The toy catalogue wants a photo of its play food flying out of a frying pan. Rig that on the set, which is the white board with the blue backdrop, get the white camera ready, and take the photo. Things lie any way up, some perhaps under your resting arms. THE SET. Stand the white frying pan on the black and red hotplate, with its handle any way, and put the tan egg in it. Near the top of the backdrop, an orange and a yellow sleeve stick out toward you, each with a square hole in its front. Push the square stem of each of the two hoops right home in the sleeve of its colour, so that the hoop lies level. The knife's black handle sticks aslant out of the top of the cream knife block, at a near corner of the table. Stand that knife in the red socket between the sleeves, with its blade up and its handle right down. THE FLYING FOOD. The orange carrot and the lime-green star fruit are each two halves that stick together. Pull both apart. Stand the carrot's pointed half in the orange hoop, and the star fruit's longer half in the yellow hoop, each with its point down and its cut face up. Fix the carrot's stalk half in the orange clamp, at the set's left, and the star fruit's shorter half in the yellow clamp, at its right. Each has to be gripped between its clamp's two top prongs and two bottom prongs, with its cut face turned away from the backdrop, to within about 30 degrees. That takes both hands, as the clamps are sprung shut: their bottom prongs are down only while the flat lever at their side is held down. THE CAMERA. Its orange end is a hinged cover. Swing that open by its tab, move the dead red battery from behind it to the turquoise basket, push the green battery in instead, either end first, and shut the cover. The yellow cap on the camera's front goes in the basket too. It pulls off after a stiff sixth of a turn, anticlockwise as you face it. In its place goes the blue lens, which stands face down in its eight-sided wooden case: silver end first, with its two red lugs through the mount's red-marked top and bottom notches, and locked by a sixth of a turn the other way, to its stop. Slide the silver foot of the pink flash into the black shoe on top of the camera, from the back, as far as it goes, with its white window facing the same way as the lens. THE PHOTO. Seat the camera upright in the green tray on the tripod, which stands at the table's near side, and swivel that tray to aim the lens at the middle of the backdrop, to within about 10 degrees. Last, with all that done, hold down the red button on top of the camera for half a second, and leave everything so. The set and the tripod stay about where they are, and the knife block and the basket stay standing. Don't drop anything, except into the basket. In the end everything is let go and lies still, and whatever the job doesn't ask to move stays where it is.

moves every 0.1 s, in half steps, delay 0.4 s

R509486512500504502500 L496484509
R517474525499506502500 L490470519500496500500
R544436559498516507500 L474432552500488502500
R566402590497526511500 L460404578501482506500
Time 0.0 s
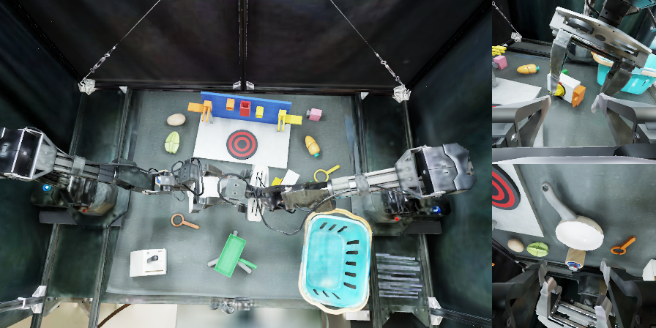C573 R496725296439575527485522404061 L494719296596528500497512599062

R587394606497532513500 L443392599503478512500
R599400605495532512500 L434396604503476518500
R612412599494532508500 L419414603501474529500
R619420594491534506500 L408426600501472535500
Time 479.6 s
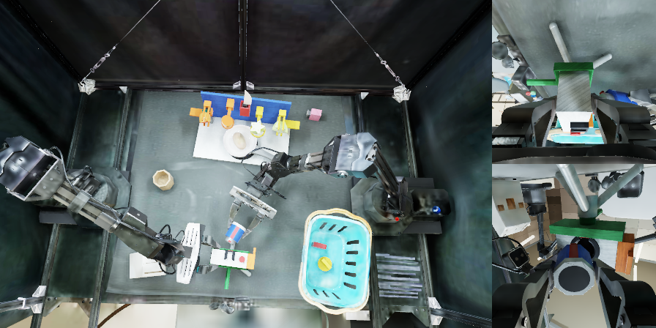C573 R496731264448494415585497448041 L485730248557582492485501401040

R505492488 L496540516502494510490
R505492488 L496540516502494510490
R505492488 L495540514502494510490
R505492488 L495538514502494510490
R507494488 L495538514502494510490
R507494488 L496538516502494510490
R507494488 L496538516502494510490
R505492488 L496538516502494510490
R505492488 L496538516502494510490
R505492488 L495534514502494510490
R505492488 L496536516502494510490
R505492488 L496536516504494509490
R506494490 L496536516502494510490
R504494493 L496536516502494510490
R504496493 L496536516502494510490
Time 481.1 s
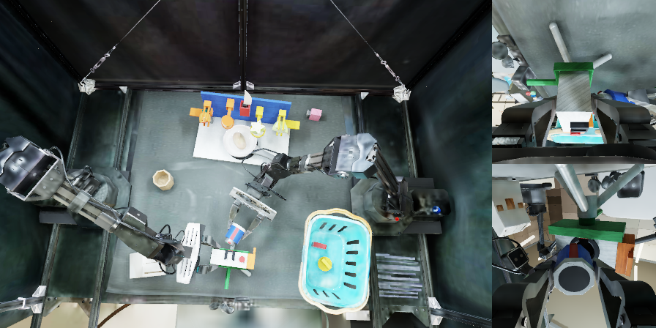C573 R496731264448494415585497448041 L485730248557582492485501401040

R504496493 L496538516502494510490
R504496493 L496538516502494510490
R502496493 L496538516502494510490
R504496493 L495538514502494510490
R504496493 L495540514502494510490
R504496493 L498538515502494510490
R504496493 L496540516502494510490
R504494491 L495538514502494510490
R504496491 L496540516502494510490
R502496493 L496538516502494510490
R502496493 L496540516502494510490
R501496496 L495538514502494510490
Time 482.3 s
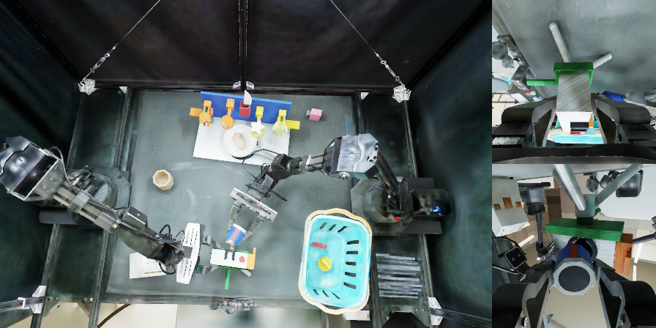C573 R496731263448494415585498448041 L485730248557582492485501401040

R504496493 L495540514502494510490
R509496494 L496538516502494510490
R511496493 L496540516502494510490
R509496494 L496540516502494510490
R507496494 L496540516502494510490
R511494493 L496540516502494510490
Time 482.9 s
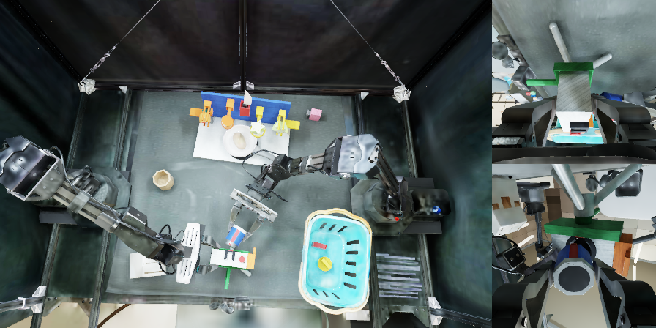C573 R497731262448494415585498448041 L485730248557582492485501401040

R510496491 L496542516502494510490
R511498493 L495542514502494510490
R511496493 L496542516502494510490
R511496493 L495540514502494510490
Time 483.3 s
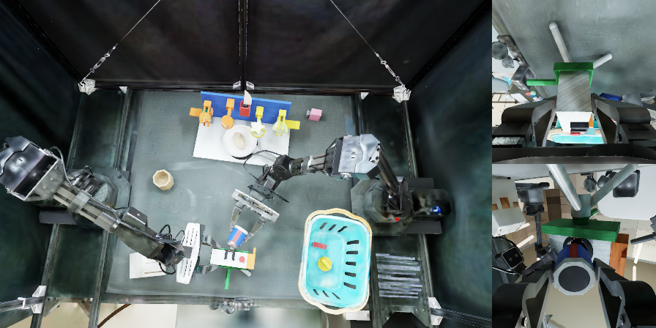C573 R498731262448495415585498448041 L485730248557582492485501401040

R504494493500490502490 L496542516502494510490
R500496494500482502490 L496542516502494510490
R495496495500478502490 L496540516502494510490
R493504498500476500490 L496540516502494510490
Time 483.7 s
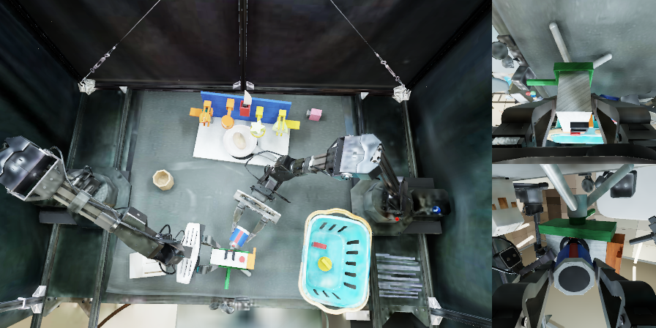C573 R499731262448495415585498448041 L485730248557582492485501401040

R492508500500476500490 L495542514502494510490
R492510500500476498490 L496542516504494509490
R492508502500478498490 L496540516502494510490
R492508502501478498490 L496540516502494510490
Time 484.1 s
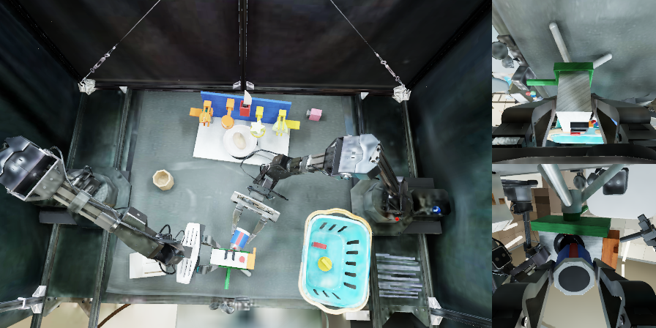C573 R499729261458494409591500458041 L485730248557582492485501401040

R492508500501476498490 L496542516502494510490
R492508500500476500490 L496544516502494510490
R492508500500478500490 L496542516502494510490
R493506496500476500490 L496542516502494510490
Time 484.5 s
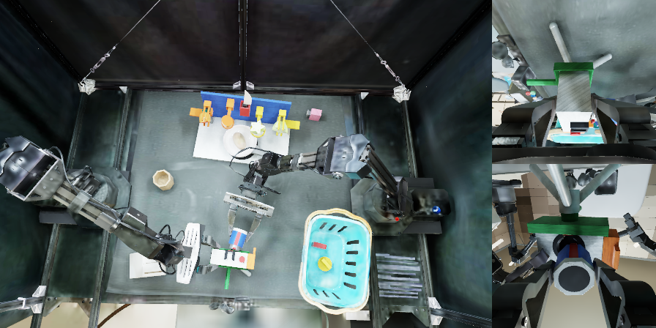C573 R498729261471494405596499471041 L485730248557582492485501401040

R493506496500484500490 L496538516502494510490
R497506495500492500490 L496538516502494510490
R499506494 L496536516502494510490
R499506496 L496536516502494510490
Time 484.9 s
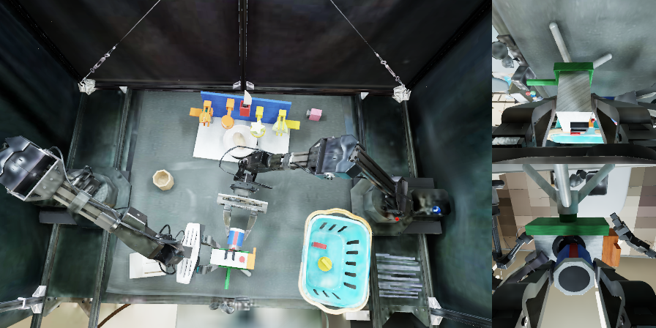C573 R496729261484495401599500484041 L485730248557582492485501401040

R499506494 L496536516502494510490
R499506496 L496534516502494510490
R499506494 L496534516502494510490
R499506496 L496534516502494510490
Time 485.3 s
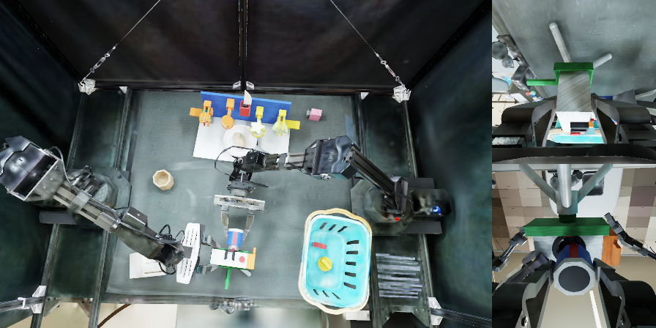C573 R496730261487495401599500487041 L485730248557582492485501401040

R499506496 L496532516502494510490
R499506494 L496532516502494510490
R500500500 L496532516502494510490
R500500500 L496532516502494510490
L495532514502494510490
L496532516502494510490
L496534516502494510490
L496536516502494510490
L496536516502494510490
L496536516502494510490
L496536516502494510490
L496538516502494510490
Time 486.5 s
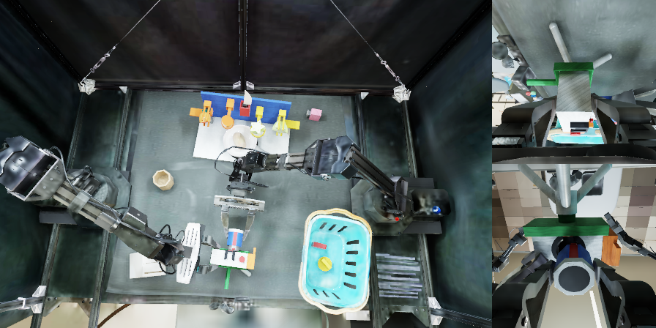C573 R496729261487495401599500487041 L485730248557582492485501401040

L496538516502494510490
L496538516502494510490
L496540516502494510490
L496540516502494510490
L496538516502494510490
L498538515502494510490
L496538516502494510490
L496538516502494510490
R501502506 L496540516502494510490
R501500512 L496538516502494510490
R501500512 L496538516502494510490
R500500516 L496538516502494510490
R501502520 L496540516502494510490
R499502521 L496538516502494510490
R498502517 L496538516502494510490
R499502513 L496538516502494510490
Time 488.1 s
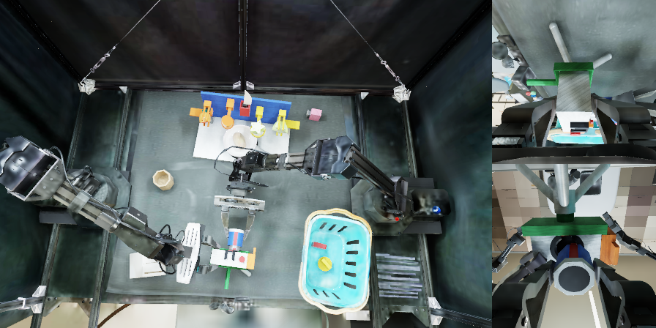C573 R497729261488495401599500488041 L485730248557582492485501401040

R499502511 L496538516502494510490
R499502511 L496536516502494510490
R499502511 L496538516502494510490
R499502511 L496538516504494509490
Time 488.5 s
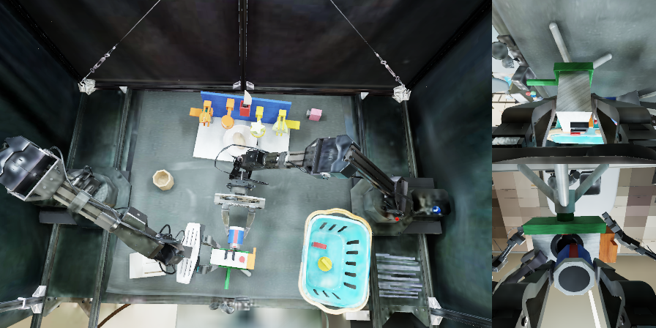C573 R497729262488495401599500488041 L485730248557582492485501401040

R499502511 L496536516502494510490
R499502511 L496538516502494510490
R499502511 L496540516502494510490
R499500511 L496540516502494510490
R499502511 L496542516502494510490
R498502509 L496542516502494510490
R500502506 L496542516502494510490
R500502506 L496544516502494510490
R500502506 L498542515502494510490
R500502506 L496542516502494510490
R500502506 L496542516502494510490
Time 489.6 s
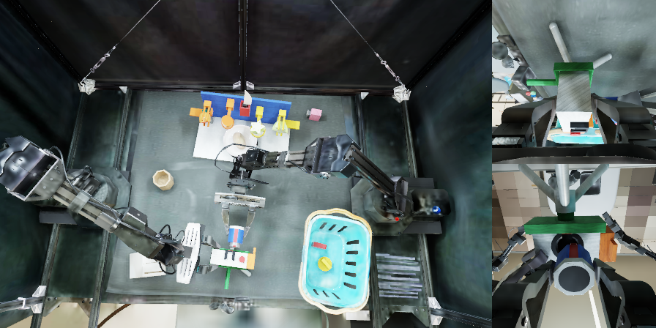C573 R497729263488495401599500488041 L485730248557582492485501401040

R499500504 L496540516502494510490
R498500507 L496540516504494509490
R499500504 L496536516502494510490
R498500507 L495536514502494510490
R499502504 L495536514502494510490
R500502506 L496538516502494510490
R500502506 L496538516502494510490
R500502506 L496538516502494510490
R500502506500508502490 L496538516502494510490
R500506508500516500490 L496540516502494510490
R501508510501526498490 L496542516502494510490
R501500512502534500490 L496540516502494510490
R501496512504538501490 L496540516502494510490
R503498512504540501490 L496542516502494510490
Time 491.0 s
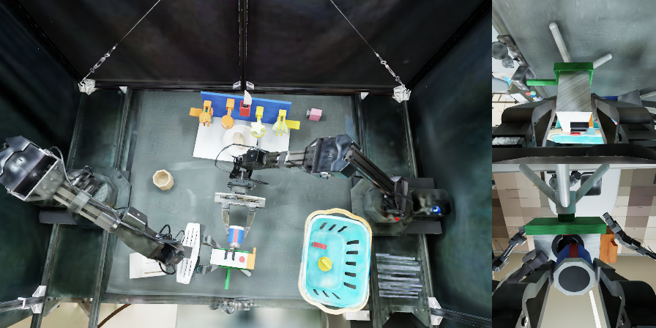C573 R497731263485495401599499485041 L485730248557582492485501401040

R505498511502540500490 L495542514502494510490
R503498514502540500490 L495542514502494510490
R501498504502530500490 L496542516502494510490
R500496494502518500490 L496542516502494510490
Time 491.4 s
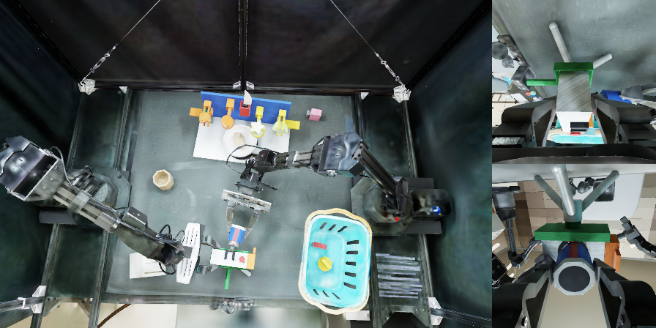C573 R497733264465496406594498465041 L485730248557582492485501401040

R503494487502508500490 L496542516502494510490
R504494484 L495542514502494510490
R505494488 L496544516502494510490
R504494493 L496542516502494510490
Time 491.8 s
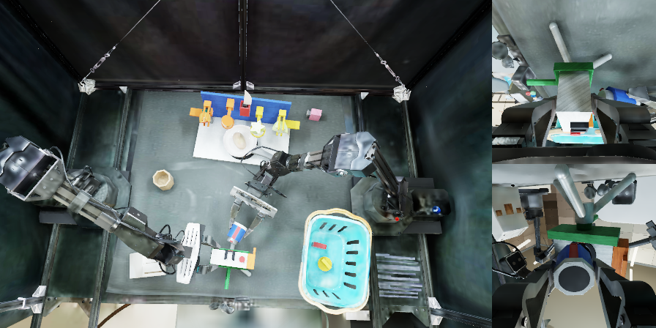C573 R497734265448498415585498448041 L485730248557582492485501401040

R505494495 L496540516502494510490
R505492495 L496540516502494510490
R505494495 L496540516502494510490
R505494495 L495536514502494510490
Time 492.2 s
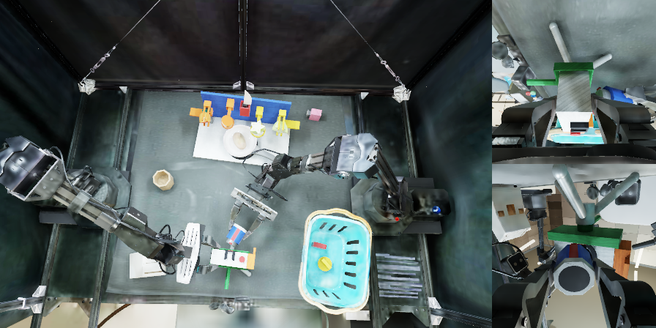C573 R496734264447498415585498447041 L485730248557582492485501401040

R505494495 L496534516502494510490
R505494495 L496534516504494509490
R505494495 L496534516504494509490
R505496495 L496534516502494510490
R503496497 L496536516502494510490
L496538516502494510490
L495540514502494510490
L496540516502494510490
L496538516502494510490
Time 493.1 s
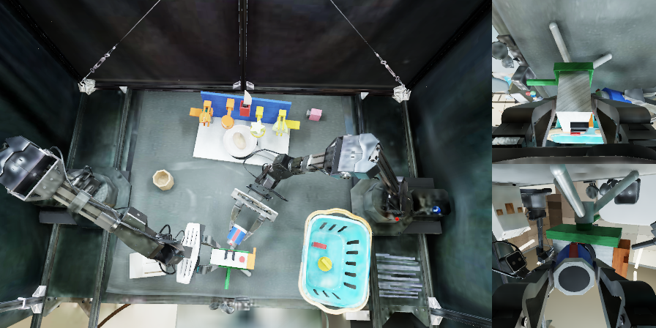C573 R497733263447498415585499447041 L485730248557582492485501401040

L495540514502494510490
L495544514502494510490
L496542516502494510490
R502500500 L496542516502494510490
L496542516502494510490
R501500496 L495542514502494510490
L496540516502494510490
L495540514502494510490
R501500496 L495540514502494510490
R503500497 L496540516502494510490
R507502496 L496540516502494510490
R505500497 L496540516502494510490
R507500496 L496538516502494510490
R507500496 L496538516502494510490
R508500498 L495536514502494510490
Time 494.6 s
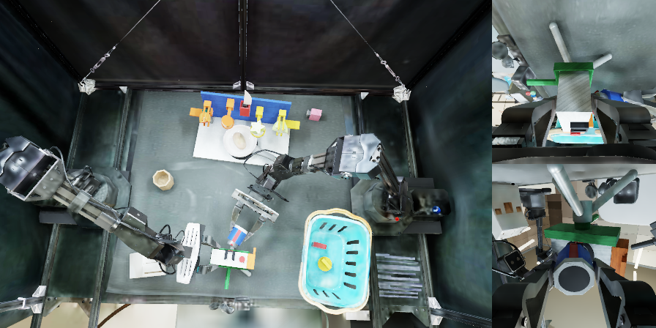C573 R498733263447498415585499447041 L485730248557582492485501401040

R509500496 L496536516502494510490
R509498494 L496536516502494510490
R507498496 L495534514502494510490
R503500497498490500490 L495534514502494510490
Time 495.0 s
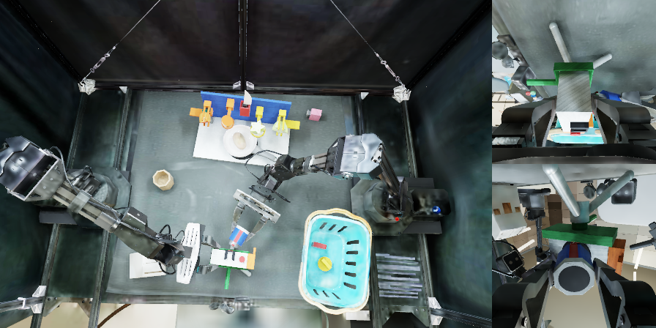C573 R499733262447498415585499447041 L485730248557582492485501401040

R497500497498482500490 L496534516502494510490
R492502500498478500490 L495534514502494510490
R490508502500478498490 L496534516502494510490
R489514507500478498490 L496534516502494510490
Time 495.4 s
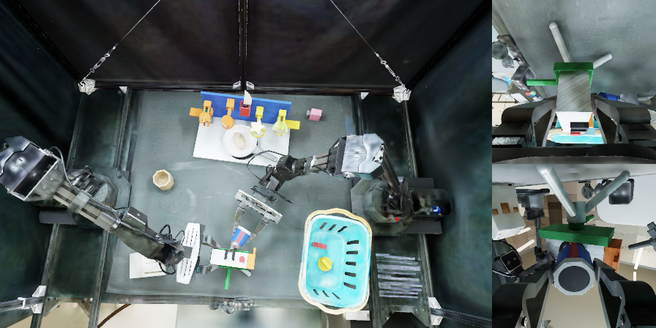C573 R500732262448498414586499448041 L485730248557582492485501401040

R487512507500478498490 L496536516502494510490
R487512507500478498490 L496536516502494510490
R489510507500478498490 L496536516502494510490
R489510505500478498490 L496536516502494510490
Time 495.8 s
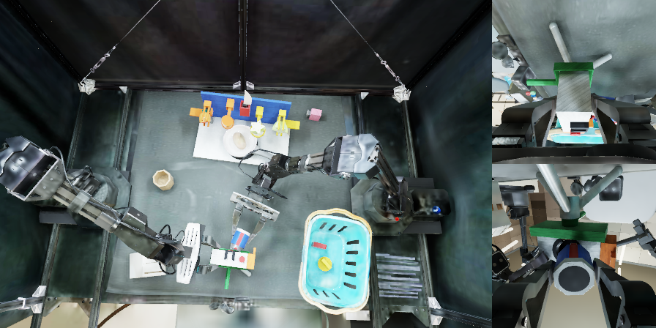C573 R499731261461498408592500461041 L485730248557582492485501401040

R489510505500478498490 L496536516502494510490
R488510503500478498490 L496536516502494510490
R488510503500476498490 L496536516502494510490
R492510502500484498490 L496536516502494510490
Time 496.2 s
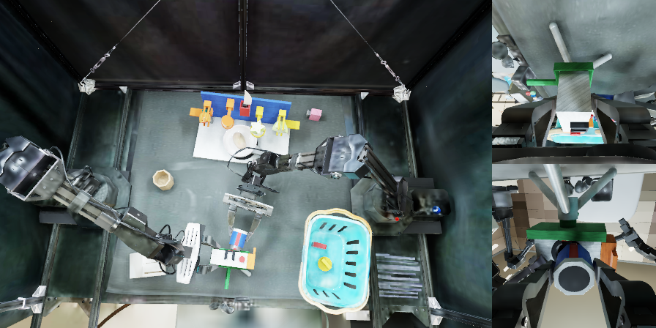C573 R498731261474498403597500474041 L485730248557582492485501401040

R496510499500492500490 L496540516502494510490
R498510499 L496538516502494510490
R498510499 L495538514502494510490
R496510499 L496538516502494510490
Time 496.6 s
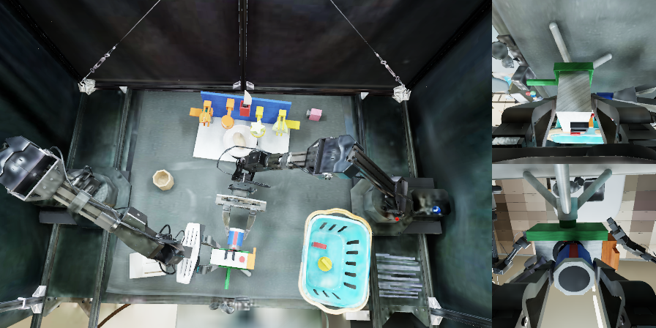C573 R496731261486498401599500486041 L485730248557582492485501401040

R496508499 L496540516502494510490
R496508501 L496540516502494510490
R498510499 L496540516502494510490
R498510499 L496540516502494510490
R495508497 L496540516502494510490
R500500500 L496542516502494510490
L496540516502494510490
L495538514502494510490
L496540516502494510490
L496540516502494510490
L495538514502494510490
L496538516502494510490
L496538516502494510490
L496538516502494510490
L495538514502494510490
L496538516502494510490
L498536515502494510490
L496538516502494510490
L496536516502494510490
R500500506 L496536516502494510490
R501500512 L496538516502494510490
R500502515 L495536514502494510490
R501502518 L496536516502494510490
R500502523 L495534514502494510490
R498502525 L496536516502494510490
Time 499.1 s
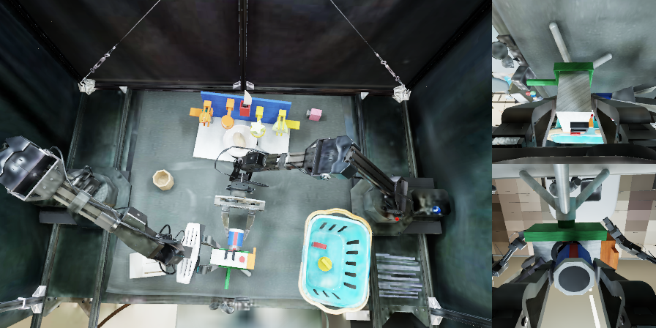C573 R497731261488498401599500488041 L485730248557582492485501401040

R497502519 L496536516502494510490
R497504513 L496534516502494510490
R498502509 L496536516502494510490
R498502509 L495534514502494510490
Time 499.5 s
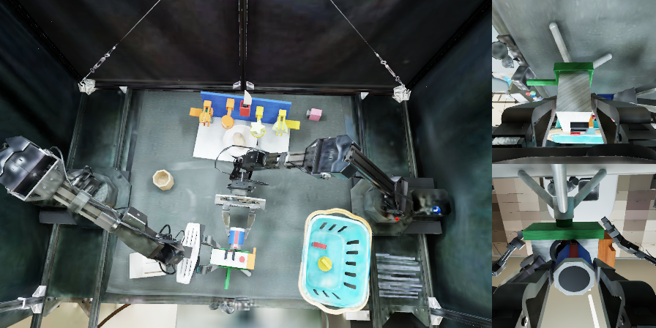C573 R497731263488498401599500488041 L485730248557582492485501401040

R498502509 L496536516502494510490
R498502509 L496536516502494510490
R496500509 L496536516502494510490
R496502509 L496536516502494510490
R498502507 L495536514502494510490
R498502507 L496536516502494510490
R498502507 L496536516502494510490
R499502504 L496536516502494510490
R499500504 L496536516502494510490
L495538514502494510490
L496536516502494510490
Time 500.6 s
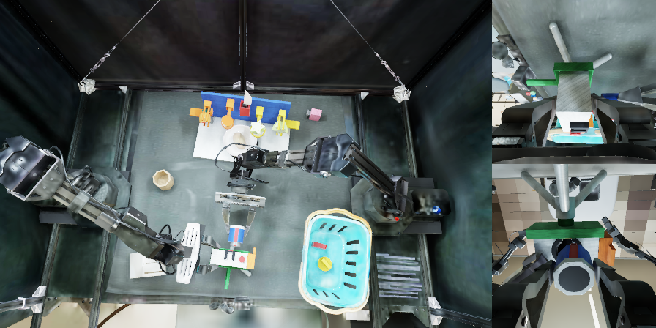C573 R497731264488498401599500488041 L485730248557582492485501401040

L496538516502494510490
R499502502500508502490 L496538516502494510490
R500504502500514502490 L496538516502494510490
R501506504500526500490 L496538516502494510490
R503500503500532500490 L496540516504494509490
R503494503500536502490 L496540516502494510490
R501496506502538501490 L496540516502494510490
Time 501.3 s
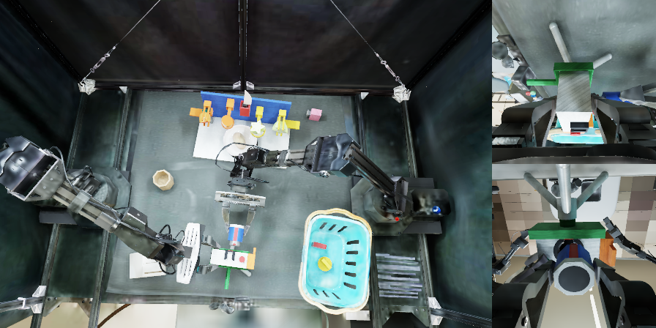C573 R497733264484498401599499484041 L485730248557582492485501401040

R503496505500540500490 L495540514502494510490
R503498505500540500490 L496540516502494510490
R503496495500526500490 L496542516502494510490
R502494485500516500490 L496540516502494510490
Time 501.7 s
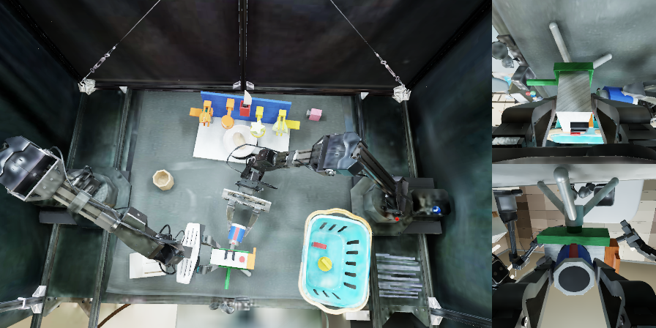C573 R497735265465498406594499465041 L485730248557582492485501401040

R503494479 L496542516502494510490
R504492474 L496542516502494510490
R506494482 L496542516502494510490
R505492488 L496544516502494510490
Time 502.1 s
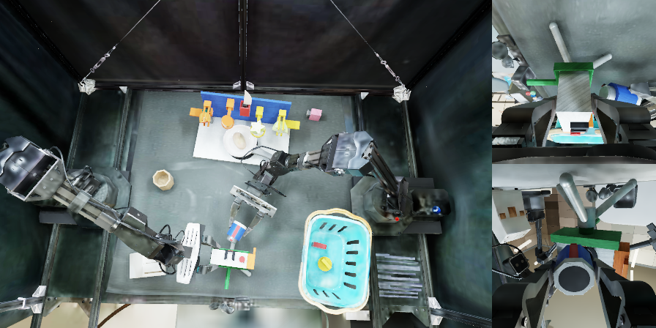C573 R496735266448498415585499448041 L485730248557582492485501401040

R506492490 L496544516502494510490
R506492490 L496542516502494510490
R506492490 L496540516502494510490
R506492490 L496538516502494510490
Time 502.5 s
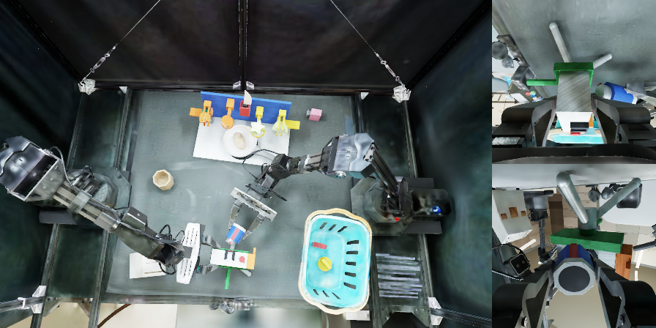C573 R496735264447498415585498447041 L485730248557582492485501401040

R506492490 L496538516502494510490
R508492490 L496536516502494510490
R508494490 L496536516502494510490
R506492490 L496534516502494510490
R506492490 L496532516502494510490
R506492490 L496532516502494510490
R508492490 L496532516502494510490
R506492490 L496534516502494510490
R506494490 L495534514502494510490
R504496491 L496534516502494510490
R504498493 L495534514502494510490
R504496491 L496534516502494510490
R504494491 L496534516502494510490
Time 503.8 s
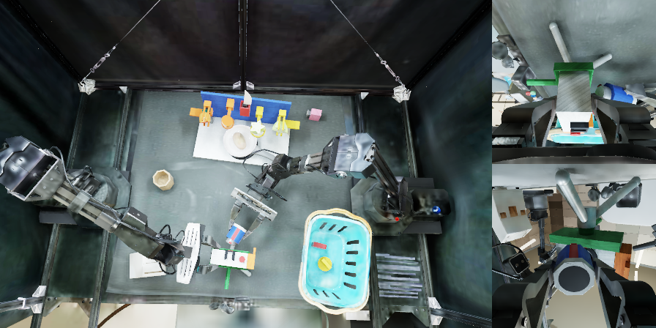C573 R497735264447498415585499447041 L485730248557582492485501401040

R504496493 L496534516502494510490
R504496493 L495534514502494510490
R504496491 L496534516502494510490
R506496490 L496534516502494510490
R504496493 L496534516502494510490
R506496490 L496534516502494510490
R506494490502496501490 L496534516502494510490
R507494488 L496532516502494510490
R507494488 L496532516502494510490
R507496488 L496532516502494510490
R506496490 L496532516502494510490
R504496491 L496534516502494510490
R508496490 L496534516502494510490
R512496489 L496532516502494510490
R512496489 L496534516504494509490
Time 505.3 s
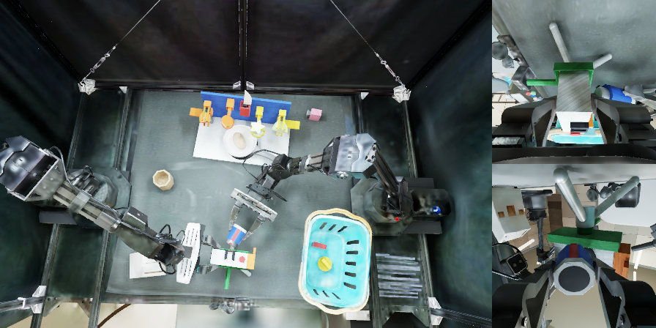C573 R497735264447498415585499447041 L485730248556582492485501401040

R512496489 L496532516502492510490
R512496489 L496532516502494510490
R514496488 L496536516502494510490
R514496488 L496536516502494510490
R512494489 L495536514502494510490
R514494488 L496538516502494510490
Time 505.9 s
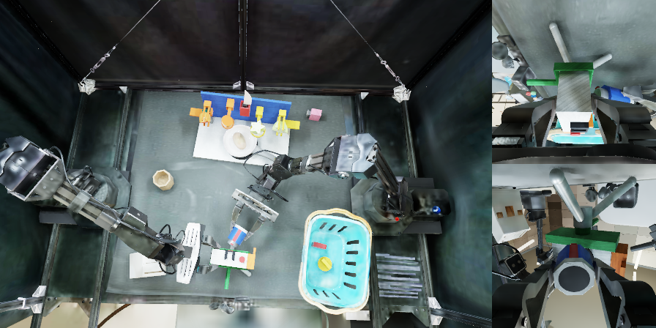C573 R498735263447498415585499447041 L485730248556582492485501401040

R512494491 L495538514502494510490
R507496488500490500490 L496540516502494510490
R503494489500480500490 L496542516502494510490
R496494493500476500490 L494542516504494509490
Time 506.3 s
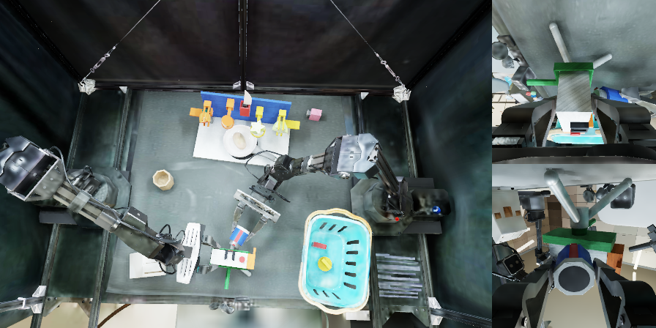C573 R499735263447499415585499447041 L485730248556582492485501401040

R493504496500476500490 L495540514502494510490
R493508498500476500490 L496542516502494510490
R494506500500476500490 L495542514502494510490
R492506502501478498490 L496544516502494510490
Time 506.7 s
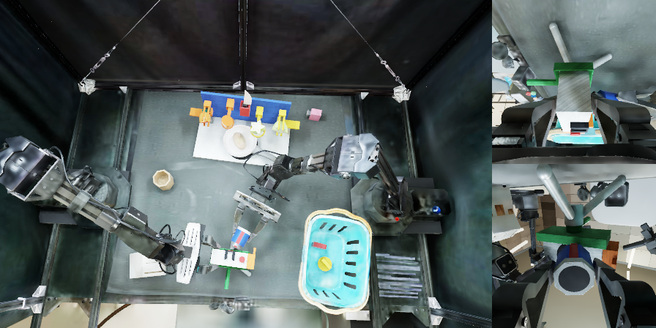C573 R500733261455498411589500455041 L485730248556582492485501401040

R492506500501478498490 L496544516502494510490
R491506498500476500490 L496542516502494510490
R491506498500476500490 L496542516502494510490
R493506498500476500490 L496540516504494509490
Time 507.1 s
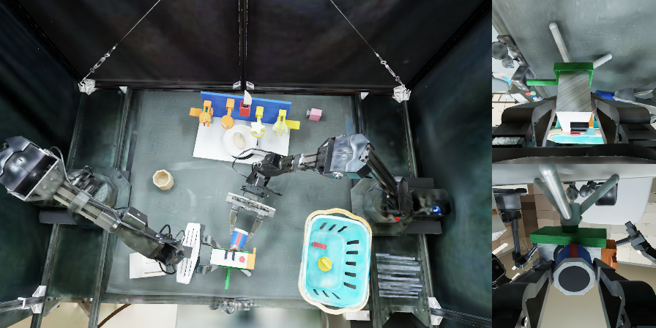C573 R498733261468498405595500468041 L485730248557582492485501401040

R493506496500476500490 L495538514502494510490
R495504495500484498490 L496540516502494510490
R500504494500492498490 L496542516504494509490
R500504492 L496542516502494510490
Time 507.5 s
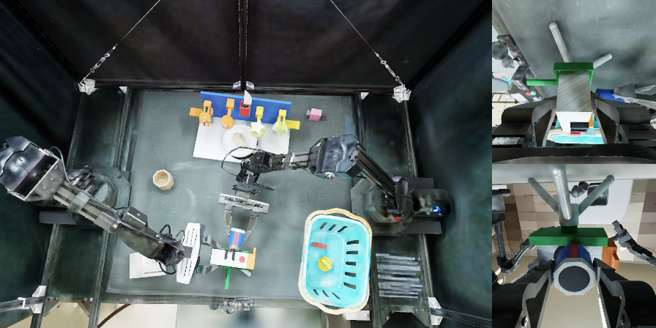C573 R496733262481499402598500481041 L485730248557582492485501401040

R500504492 L496542516502494510490
R500504492 L496542516504496509490
R500504492 L496542516504496509490
R500504492 L496542516502494510490
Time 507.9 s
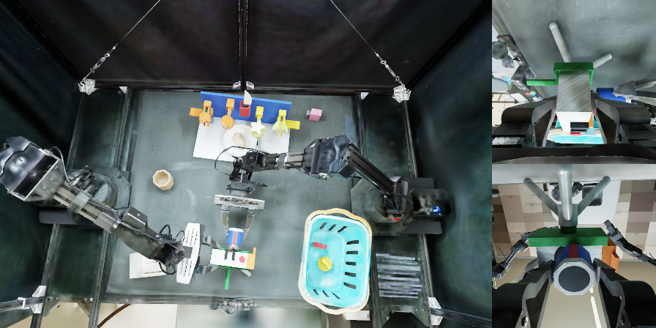C573 R496734262486499401599499486041 L485730248557582492485501401040

R500504492 L496542516502494510490
R500504492 L496540516502494510490
R500504492 L496540516502496510490
R500500500 L496538516502494510490
R500500500 L493536514502494510490
L496534516502494510490
L496532516502494510490
L496532516502494510490
L496532516502494510490
L496534516502494510490
L495532514502494510490
